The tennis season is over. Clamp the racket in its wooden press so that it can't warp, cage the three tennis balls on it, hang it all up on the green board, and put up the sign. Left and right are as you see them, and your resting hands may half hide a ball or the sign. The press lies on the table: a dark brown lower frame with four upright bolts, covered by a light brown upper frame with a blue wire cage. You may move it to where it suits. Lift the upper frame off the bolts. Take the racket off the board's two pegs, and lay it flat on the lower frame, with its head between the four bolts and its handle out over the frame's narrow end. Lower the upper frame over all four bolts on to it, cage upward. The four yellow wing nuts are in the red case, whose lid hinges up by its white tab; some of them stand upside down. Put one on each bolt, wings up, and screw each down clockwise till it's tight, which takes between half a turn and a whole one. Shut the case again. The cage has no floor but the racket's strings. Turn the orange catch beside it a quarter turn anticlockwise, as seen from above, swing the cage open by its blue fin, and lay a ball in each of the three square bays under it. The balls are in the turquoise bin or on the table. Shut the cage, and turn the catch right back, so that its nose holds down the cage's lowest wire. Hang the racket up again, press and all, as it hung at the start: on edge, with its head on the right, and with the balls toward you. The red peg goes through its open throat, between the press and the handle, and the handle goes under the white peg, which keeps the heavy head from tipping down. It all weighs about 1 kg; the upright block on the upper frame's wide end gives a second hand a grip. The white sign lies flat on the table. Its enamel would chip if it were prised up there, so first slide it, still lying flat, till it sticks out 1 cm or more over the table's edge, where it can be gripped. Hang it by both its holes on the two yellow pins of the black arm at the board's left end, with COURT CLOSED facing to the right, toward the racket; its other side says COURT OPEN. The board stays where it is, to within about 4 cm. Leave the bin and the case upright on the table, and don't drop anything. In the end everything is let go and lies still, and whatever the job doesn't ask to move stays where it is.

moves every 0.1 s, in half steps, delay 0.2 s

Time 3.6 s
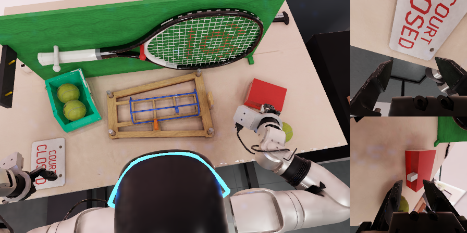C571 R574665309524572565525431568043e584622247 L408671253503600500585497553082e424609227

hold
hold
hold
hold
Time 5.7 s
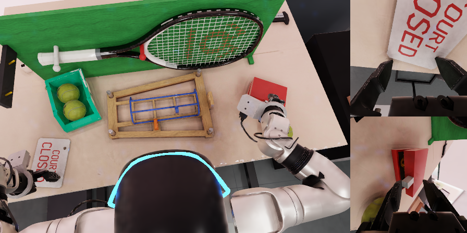C571 R577660316527572564525430567043e583619253 L404678254502600501596498529082e424610230

R519450543 L488508502498548500500
R522458549 L490508503498548500500
R522472547 L491506505498548500500
R526482548496504501500 L493506505500548500500
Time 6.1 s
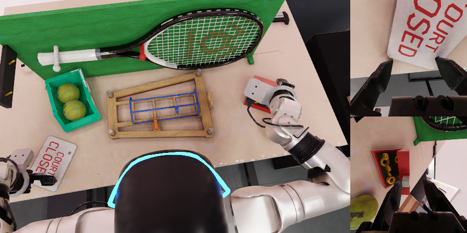C571 R580649325526571566525429566043e583614257 L401678255502600500600498501081e424608231

R528486550 L495508507500548498500
R528498546 L495506509500548498500
R527502544 L495506511498548498500
R525506539 L497506510498548500500
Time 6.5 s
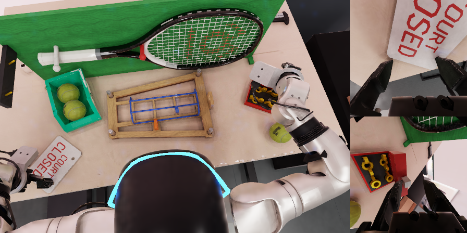C571 R583646334526571565526430566043e581614262 L400678257502600500596498474081e424608231

R524504537 L497506512498548500500
R520508531 L499506510498548500500
R519508529 L498506514498548498500
R513506522 L499506512498548498500
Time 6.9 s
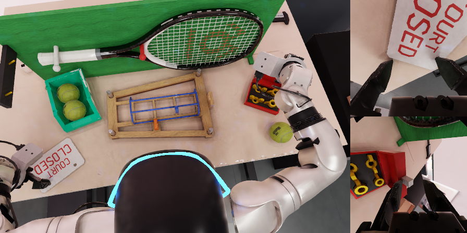C571 R586647340527572565526430567043e578615267 L398678260501600500585499448081e424609232

R510506517 L498506514498548500500
R505504509 L500506512498546500500
R501502504 L502506512498546500500
R492492485 L504506513498546498500
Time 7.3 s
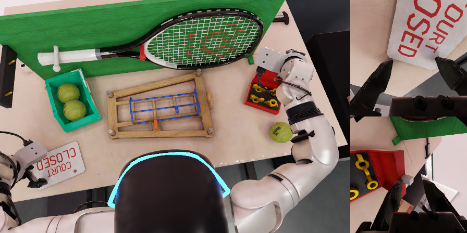C571 R588648344527571565525430567043e577616269 L398678263501600499568499426082e424611233

R484482468 L504506513498548500500
R477474455 L504506515498548500500
R471466456501500508500 L506506513498548500500
R475474475503500508500 L506506513498548498500
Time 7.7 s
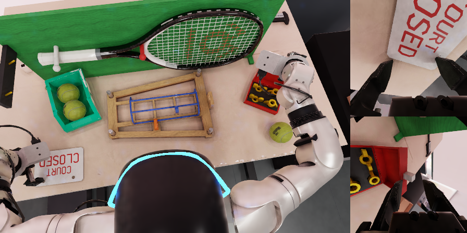C571 R588646338529572563524430568042e578615267 L398678266500600499545499411082e424613234

R483486492503500508500 L506506513498548498500
R492494501501500506500 L508506513498548498500
R498496502 L509506511498546500500
R498496502 L509506509498546500500
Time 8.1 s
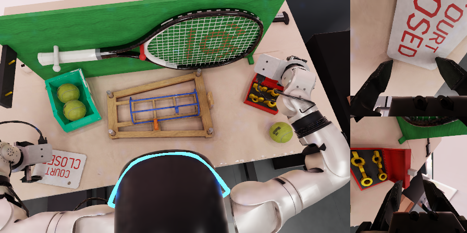C571 R585644335528572564525430567042e580613263 L398678270500600499518499402082e424616237

R498496502 L511506509498548500500
R498494502 L511506507498548498500
R500496502 L513508506498548498500
L514506504496546498500
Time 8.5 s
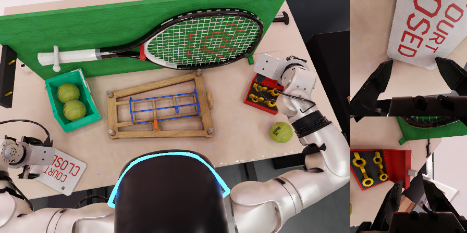C571 R585643335527572564526431567042e580613264 L399678272499600499491499400082e425617240

L516506504496548498500
L514506502496548498500
L514506498496548500500
L515506496496546500500
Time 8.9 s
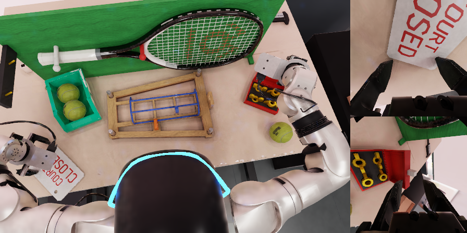C571 R585643335526572564526431567042e580612264 L401678274499600500463500407082e425617243

L515506496496546500500
L517506496496548500500
L517506494496550500500
L517506492496550500500
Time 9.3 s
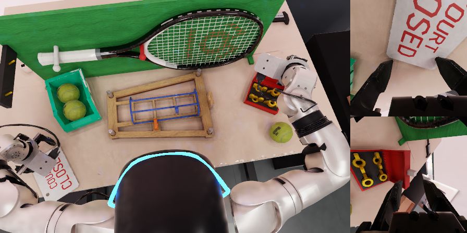C571 R585643335526572564526431567042e580612264 L402678275498600500441499419082e425616245

L517504490496550500500
L510506485496536500500
L502506484496524500500
L500506488496512500500
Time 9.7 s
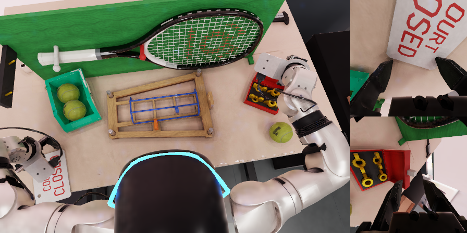C571 R585643335526572564526431567042e580612264 L404678274498600501421499438082e425614244

L499506490496506500500
L501500494496500500500
L500496496
L500492496496496500500
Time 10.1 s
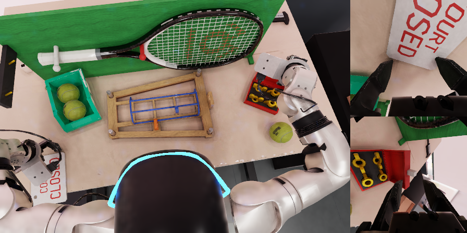C571 R585643335526572564526431567042e580612264 L404678273498600500419498442082e425614243

L502490500
L502482502
L501476504
L501476504
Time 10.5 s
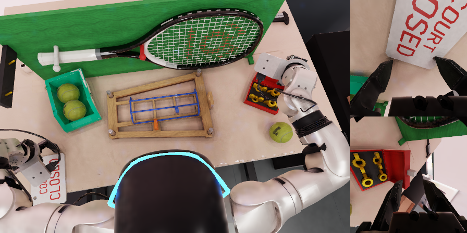C571 R585643335526572564526431567042e580612264 L403676272498600498419497441082e425613243

L504480502
L503480504
L503480504
L505480505
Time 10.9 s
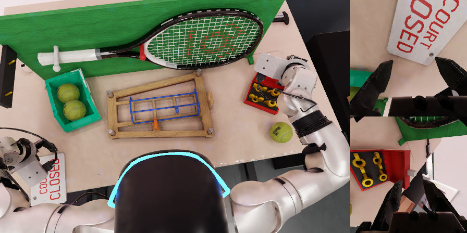C571 R585643335526572564526431567042e580612264 L403673272497600498420497440082e425611243

L503486504
L505490507e502484502
L503496504e502488502
L504504497
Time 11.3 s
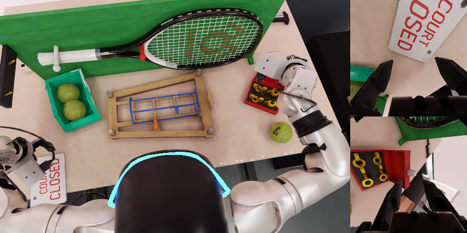C571 R585643335526572564526431567042e580612264 L403669273497600499420497441082e425610243

L504506497
L504502500
hold
hold
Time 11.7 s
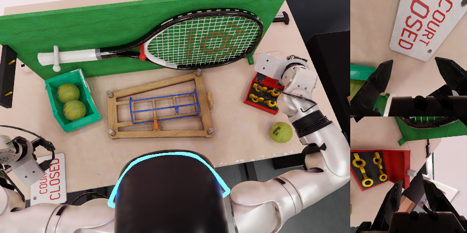C571 R585643335526572564526431567042e580612264 L403670272498600499419497441082e425609243

R470504494494494503500 L515498512509498491495
R439508488487488508500 L526494521516496484495
R420512482481484510500 L533492528523494479500
R443516485483488506500 L521492523516496486500
R445514487485488506507 L523490525518496486500
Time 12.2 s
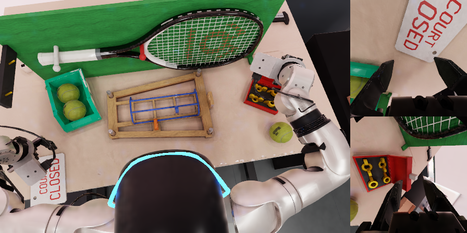C571 R577643334519577561526436572042e579612265 L407670274506600505421507439077e425608242

R435514486483488508507 L529488530518496484500
R417512484479484509505 L536486537523494479500
R447512487485490504500 L525488527518496486500
R449512488485488504500 L525488527518496486494
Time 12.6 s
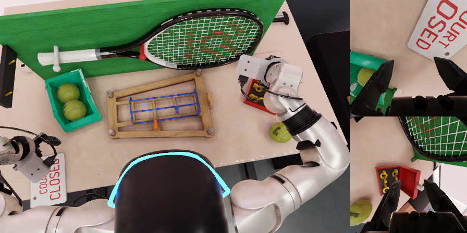C571 R565644332510583555523445580049e577612268 L412668279515598515424521439077e424608241

R437510486483486506500 L530484534520496484494
R417506488479482509500 L535480543523494481500
R445508489485490504500 L524484531518496486500
R449508490485490504505 L524482533518496486500
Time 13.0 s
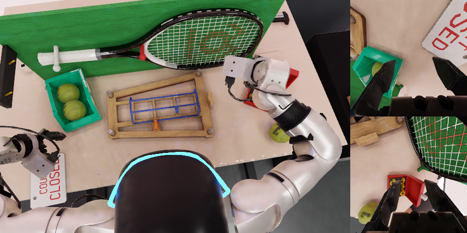C571 R553644330501588547518453587049e574612273 L417667283523594525428534440072e424608240

R439508488483488506505 L529478538520496482500
R417504490481484510500 L536472549523494479500
R449506492485490504500e477482523 L528480534516496484500
R451506490485492504500e475478521 L529478538518496484494
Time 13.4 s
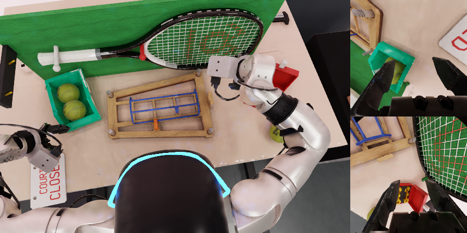C571 R542644328492592539513463592054e570611278 L421664289531588535433546442072e424608240

R437510484479488507500 L534472549520494482494
R418514482476484511500 L541466558525494479500
R445510487483490508500 L529476542518496486500
R447510485483490508506 L530470546518496484500
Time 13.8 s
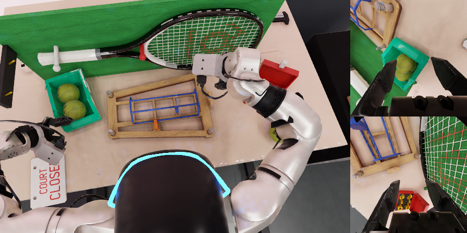C571 R531643327486594530509471595054e564609282 L426660296538581544440558445066e424608241

R434510484483486508506e465484520 L535466555520494482500
R416510479479482509500e455484523 L542458566525494477500
R444510483485488506500 L527468546518494486500
R450520480483490506500 L530464548520496484493
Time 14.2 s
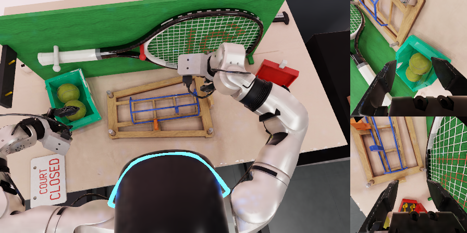C571 R520644325479596520503480598059e558608286 L432656304544573553447568449066e424610242

R438522476483486508500 L533462555522494483493
R421524470480482512500 L540454568525494479500
R448514479487488506500e471496508 L528464548518496484500
R452518478487490506500e475498507 L527464546520496484500
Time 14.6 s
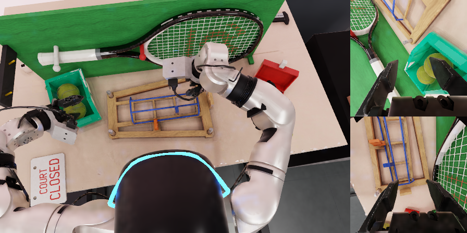C571 R508648321472596507495491600059e551608288 L438651313549561562457579457060e425613244

R445530469483486506500 L528464550522494483500
R434540462481484510500 L539458561527494477500
R459526473487490506500 L544454566532492474500
R481512488496496503500 L544454566534492472500
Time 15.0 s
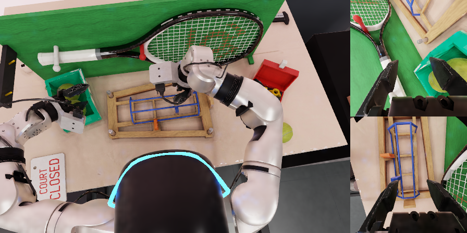C571 R500652316468595496489500599059e547610289 L443648321552549570466587464060e426616248

R491500495 L532460550527492479500
R493500495 L529466544525494481500
R493500493 L525466541527494481500
R493500493 L529470540525496481500
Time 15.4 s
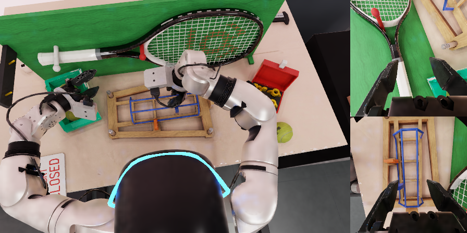C571 R499653316467594496489501599059e545611290 L448644329554534577478594474060e428621251

R495500495e498488502 L516472530520496486500
Re498486502 L515472524518496488500
R500504498 L515476522517496490500
R502504500 L518476520517498490500
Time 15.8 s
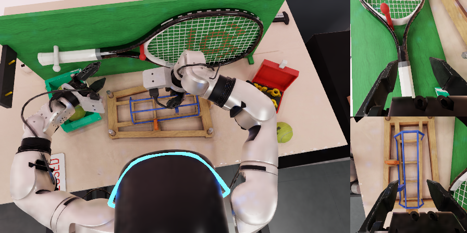C571 R498653315466594495488501599059e545611290 L453643333555521581487598483060e430624253

L516480518515498490500
L514478518513498490500
L512478518513498490500
L514478518515498490500
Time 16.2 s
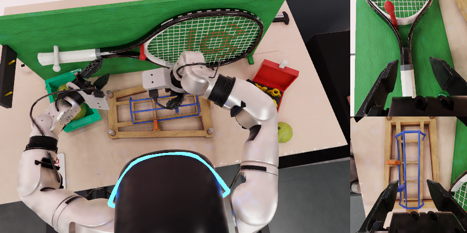C571 R498653315467594495487501599059e545610290 L455642336554513583493599489060e431626255

L510478513513498494500
L507478509508500497500
L505478505506500499500
L508480503506502499500
